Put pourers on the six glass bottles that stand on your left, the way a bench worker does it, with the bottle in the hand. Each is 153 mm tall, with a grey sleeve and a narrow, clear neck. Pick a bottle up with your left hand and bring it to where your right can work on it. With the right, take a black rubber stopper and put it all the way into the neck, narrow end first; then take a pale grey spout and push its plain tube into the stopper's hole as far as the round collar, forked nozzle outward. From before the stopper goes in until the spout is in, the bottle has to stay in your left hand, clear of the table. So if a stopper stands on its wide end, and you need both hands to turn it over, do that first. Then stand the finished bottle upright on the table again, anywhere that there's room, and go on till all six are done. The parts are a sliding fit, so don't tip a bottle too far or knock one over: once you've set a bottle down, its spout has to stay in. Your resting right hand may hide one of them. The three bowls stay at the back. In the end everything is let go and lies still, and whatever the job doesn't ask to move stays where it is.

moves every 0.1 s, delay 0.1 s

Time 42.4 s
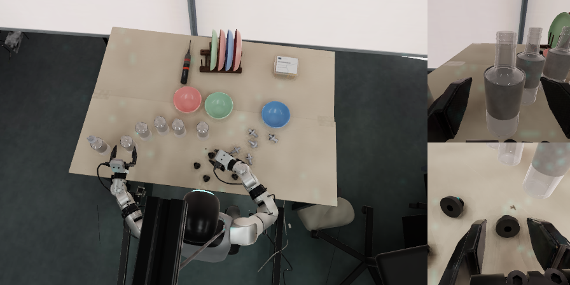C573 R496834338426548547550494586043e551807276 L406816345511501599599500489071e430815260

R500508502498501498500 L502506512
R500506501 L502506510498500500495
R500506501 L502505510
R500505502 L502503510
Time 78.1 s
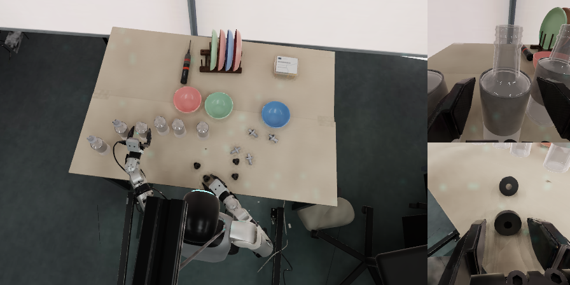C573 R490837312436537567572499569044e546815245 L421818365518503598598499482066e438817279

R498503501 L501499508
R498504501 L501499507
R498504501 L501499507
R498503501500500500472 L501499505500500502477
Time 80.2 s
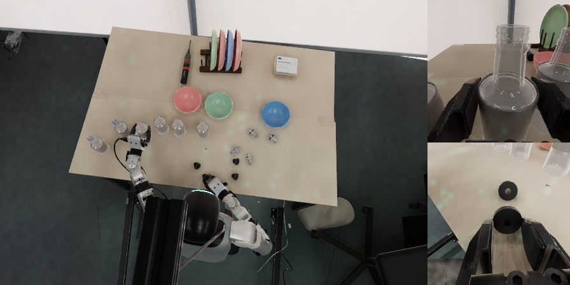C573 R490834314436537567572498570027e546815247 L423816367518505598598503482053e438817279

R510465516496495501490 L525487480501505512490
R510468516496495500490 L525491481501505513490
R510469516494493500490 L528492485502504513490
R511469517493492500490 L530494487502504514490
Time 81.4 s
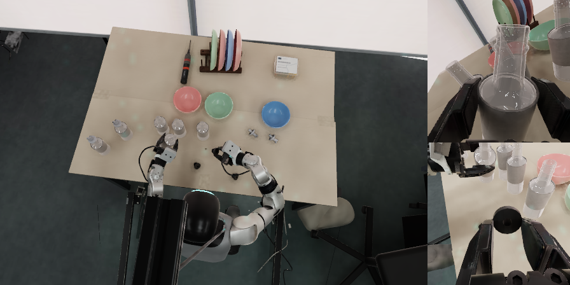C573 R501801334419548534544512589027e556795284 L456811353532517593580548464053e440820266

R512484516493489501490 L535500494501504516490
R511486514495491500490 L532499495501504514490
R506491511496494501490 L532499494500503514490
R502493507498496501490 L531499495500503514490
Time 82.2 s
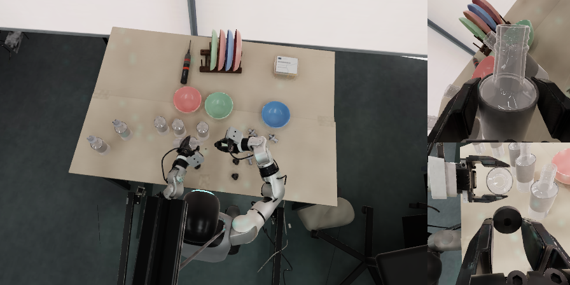C573 R503799339415551512528524593027e554784292 L480810349536528589555570455053e442819275

R498492505503501501490 L510499499500500507490
R499491505503501501490 L507500500500500506490
R499491504503501502490 L505500501501499505490
R499491504502501502490 L504499502501499504490
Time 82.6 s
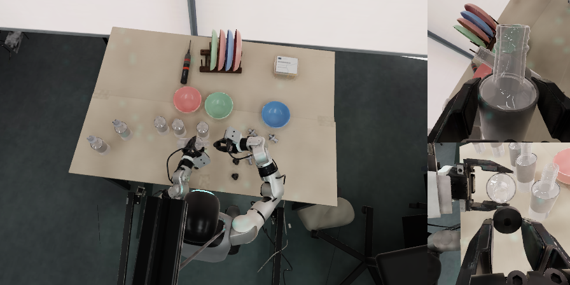C573 R502799339415552512528524593027e553784292 L485809348537531588548574454053e444819279

R499491504502501502490 L504499503500499504490
R499490504503501502490 L505497503500499504490
R499490505503501501490 L503498503501499503490
R500490504502501502490 L499499503
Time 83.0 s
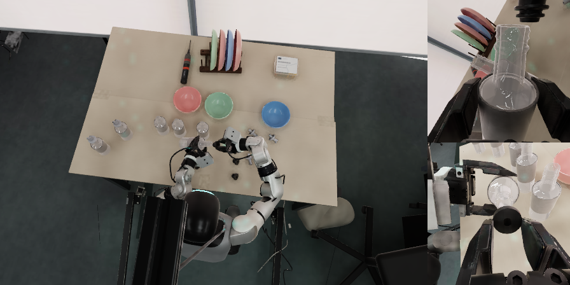C573 R501800339415552512528524593027e553785292 L488809348537532587544576453053e445818282

R500490504 L498500503
R500489504502501502490 L498499502
R500489504503501502490 L498499502
R500491503 L498499502
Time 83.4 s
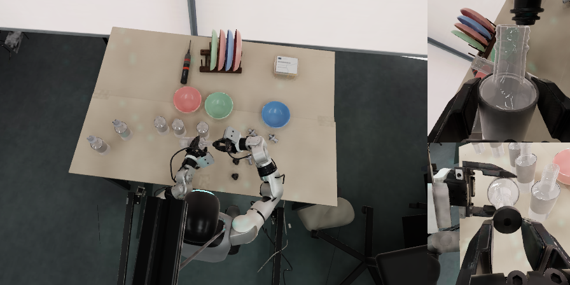C573 R501799340415551513528524593027e553784293 L488809348537532587543577453053e445818282

R501494502 L497499502
R500496501 L498499502
R500498500 L499499501
hold
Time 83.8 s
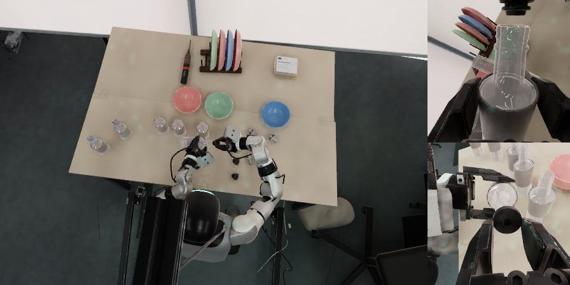C573 R501798340415550514529522593027e553784293 L488809349536532588543577454053e445818282

hold
hold
hold
R499501499500500501490
R497501498500501503490
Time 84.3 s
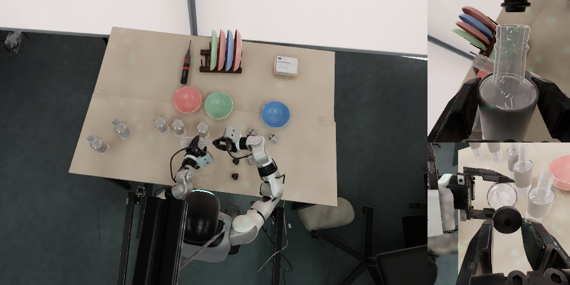C573 R501797340415550515529522593027e553784293 L488809349535532588544577454053e445818282

R498501498
R498500498
R497500499
R497502500
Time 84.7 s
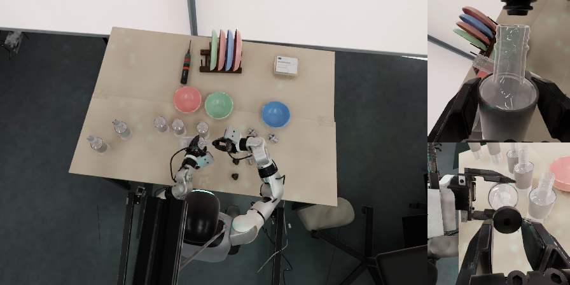C573 R501798340414548516529522593027e553785292 L488809349535532588544578454053e446818282

R496502500
R496503500
R495504500
R493505500
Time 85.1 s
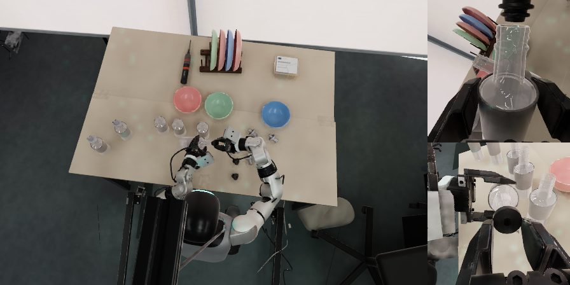C573 R500798340414548516529522593027e552786292 L488809349535532588544577454053e446818282

R493506501
R493506501
R494507501
R494507501
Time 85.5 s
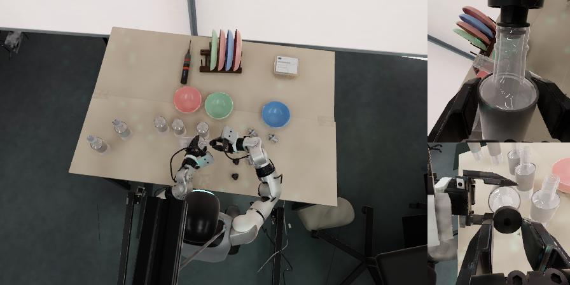C573 R498799340413548516529522593027e551787293 L487809349535532588544577454053e446818282

R493507501
R493507501
R493506500
R495505500
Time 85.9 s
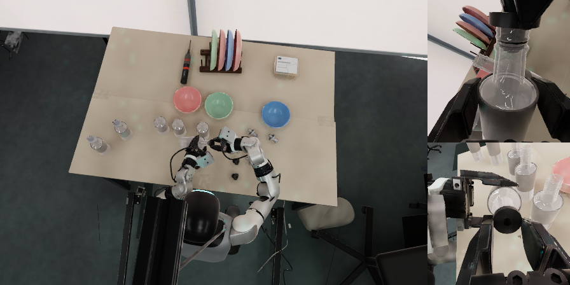C573 R496800341413547516529522593027e550787293 L487809349535532588544577454053e446818282

R496504499
R497504499
R497504499
R497504499
R497504499
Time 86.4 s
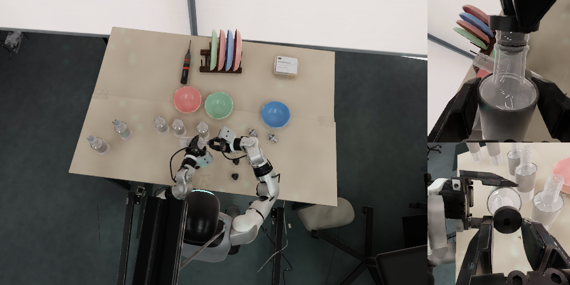C573 R495801341413547516530522593027e550788293 L487809349535532588544577454053e446818282

R497503498
R498502498
R498502498
R498502499500499500516
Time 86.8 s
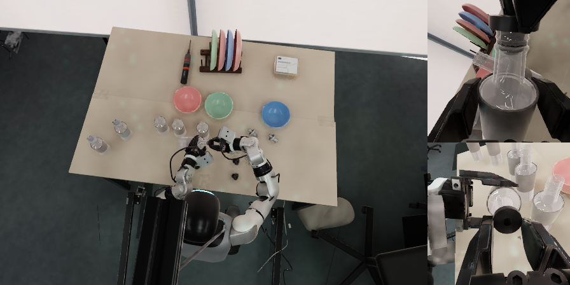C573 R495801341414548516529522593027e550788293 L487809349534532588544577454053e445818282

R498502499500499500516
R499502499500499500510
R502500501 L495503501
R502500501 L496502501
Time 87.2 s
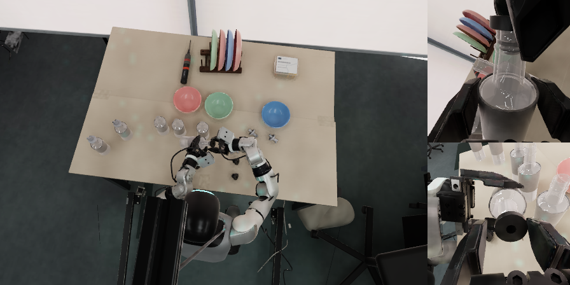C573 R494801340413547514528523593042e549788294 L488808349537531588543578454053e446818282

R502500501 L497501501
R506497500 L497501501
R511494499
R519490496500499499500
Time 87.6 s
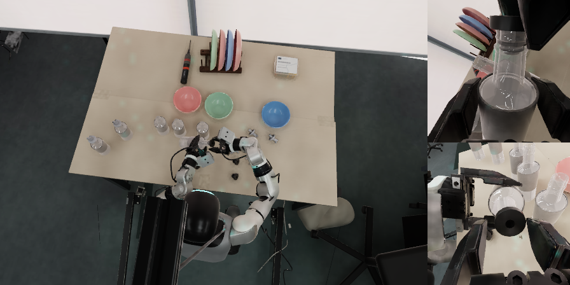C573 R496801341414548515528522593042e550788293 L488808349536532588544577454053e446818282

R525487494501498499500
R526493492503495496500 L500501500499501499490
R524501490505492493500 L501500499498502497490
R521515490507489489500 L503499499496505492490
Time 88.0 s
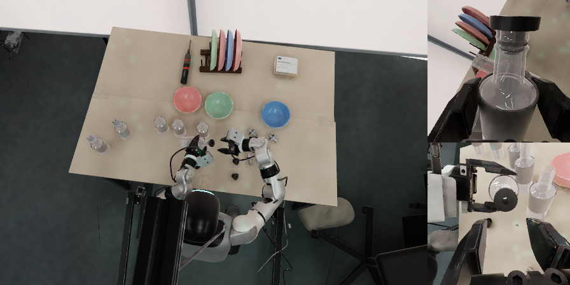C573 R505799338415551513526520594042e555785290 L488809349536532587545576453053e445818282

R519524490508487487500 L504498498494508489490
R518528492508486485500 L505498498493510486490
R519528495508487484500 L506497498493511484490
R518528498508487484500 L506497498493511483490
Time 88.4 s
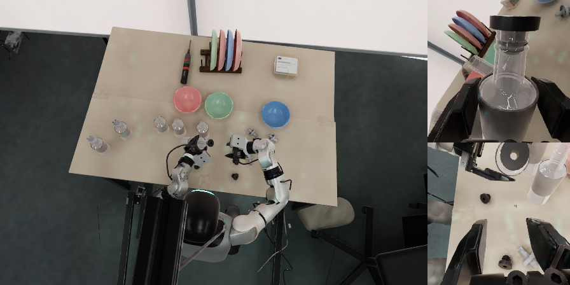C573 R511807335422563505513508599042e557784288 L488809349547533582550567445053e445818280

R517528500508487485500 L507497497493512484490
R516526502508487485500 L506499497492512484490
R514524504509486485500 L506499497492512484490
R513521507509486484500 L506499497492512483490
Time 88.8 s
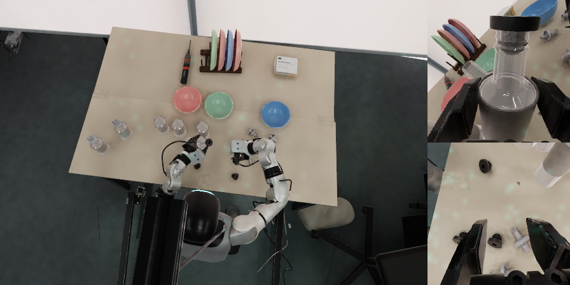C573 R517816334435576500497497600042e557784288 L490808348563528573554551433053e445819279

R511518508509486484500e493492509 L507498497492512483490
R510516509508487484500e492491510 L507498497492512483490
R510515509508487485500 L507498496492512483490
R509514510508487485500 L507496496492512483490
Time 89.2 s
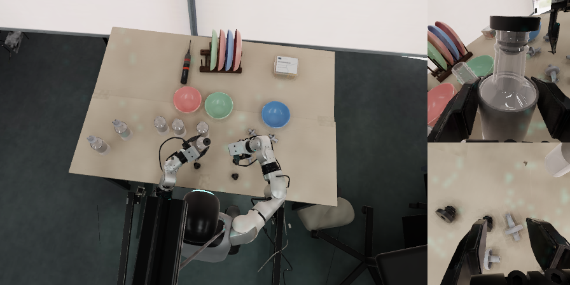C573 R520822337451587499478489597042e554783291 L491808348576522562554534423053e445819278

R507512511508487485500 L507496496492512483490
R505507508505492490500 L506496497495509488490
R505506507505493490500 L506496496496509488490
R504504508505492490500 L506496496496509488490
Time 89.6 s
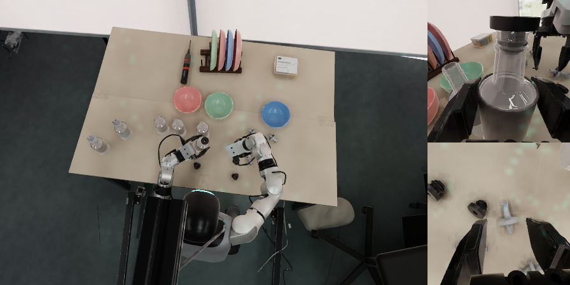C573 R522826339465594500463486592042e551782294 L492808348584513552550519415053e447819279

R503504508506492490500 L506496496496509488490
R503504508505492491500 L506495496496508489490
R504504508505492491500 L506495496496509488490
R503503508505493491500e494492505 L506495496496508489490
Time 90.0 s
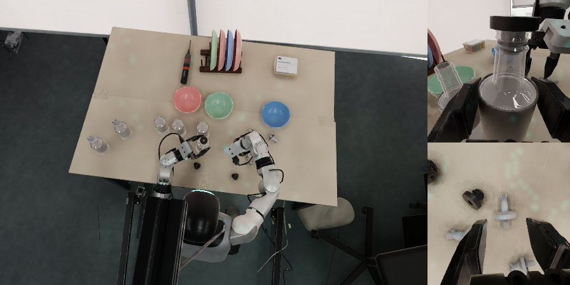C573 R523828342475597502452486586042e549781296 L493808347589506545545509411053e448819280

R503503507504495493500e496492504 L505496497496507491490
R502503505503496494500 L505495497497507492490
R500502503502498497500 L505495497499505494490
R500500502 L504496497500504496490
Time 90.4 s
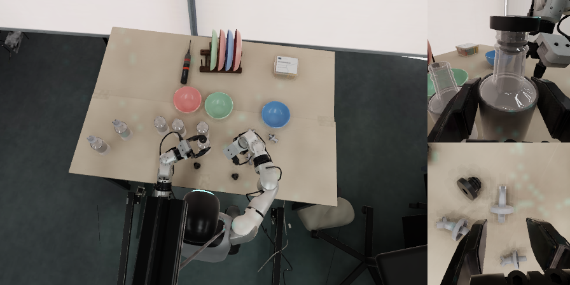C573 R524830343484599505444486582042e547779297 L494808347591500541541501409053e448819281

R500498502 L504496496500503497490
R501498502 L503496497500503497490
R501498502 L503496497500503498490
R501498502 L503497498
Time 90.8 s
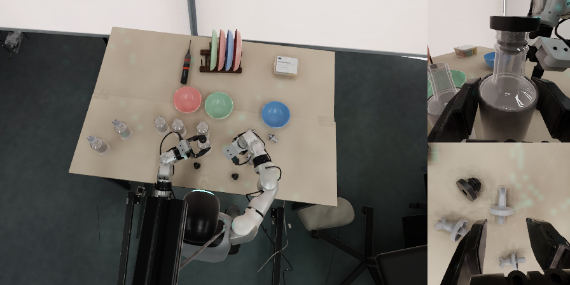C573 R524830343484599506443486581042e547779298 L494807347592498539539500408053e449819281

R501498502 L502498498
R501498501
hold
hold
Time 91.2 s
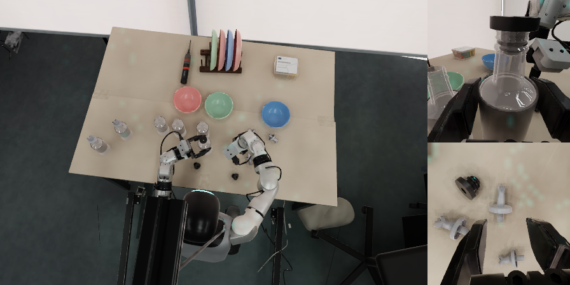C573 R524829344485599506443486581042e547779298 L494807346592497538538500408053e449819281

hold
hold
R499502500499500499500
R500505500498501497500
R500510500497502493500
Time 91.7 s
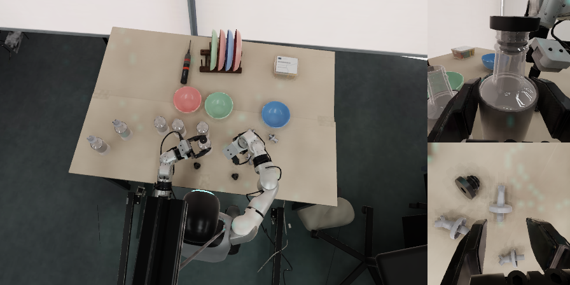C573 R524830344485599506443486581042e546779298 L495807346592497538538500407053e449819281

R501513500496504490500
R502515500496504490500
R503515500496504491500
R504511500497503493500
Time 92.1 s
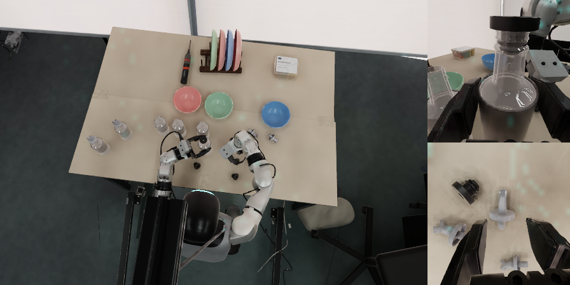C573 R523834344494600502445495583042e542780300 L495807346593497538538500407053e449819281

R504509500499502496500
R504509500499501497500
R501509499
R502510499
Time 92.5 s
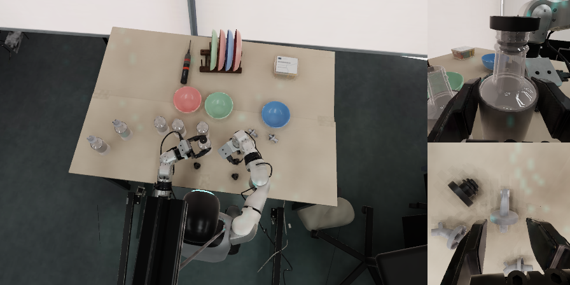C573 R524837344499600501447499585042e539781301 L495807346593497538538500407053e449819281

R502511498
R501509498
R501507498
R501507498
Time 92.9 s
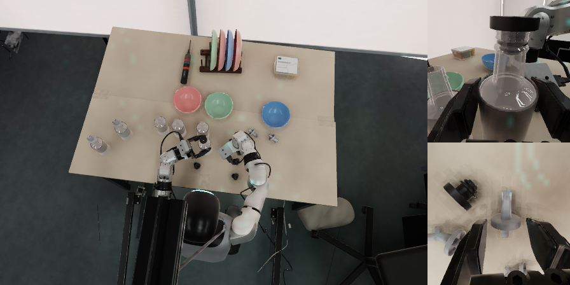C573 R524839344500600501447499585042e538783301 L495807346593497538538500407053e449819281

R501506498499500499479
R501504498499500499479
R501503498499499499490
R501503498500499499491
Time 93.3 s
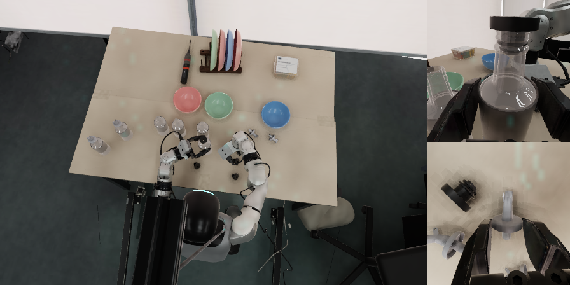C573 R524840344500600501447499585032e538783301 L495807346593497538538500407053e449819281

R501503498500499499491
R501503498
R501503498
R501503498
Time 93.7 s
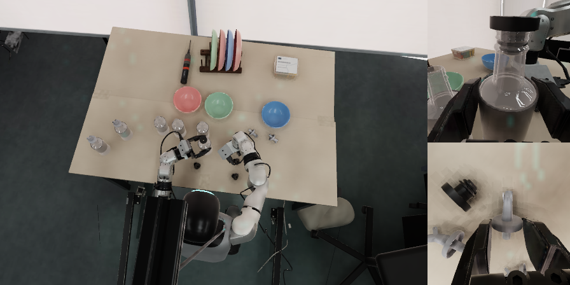C573 R524840344500600501446499584032e538783301 L495807346593497538538500407053e449819281

R501503498
R501503498
R501503498
R501503499
R501503499
R500503498
R500503498
R500503498
R501498498
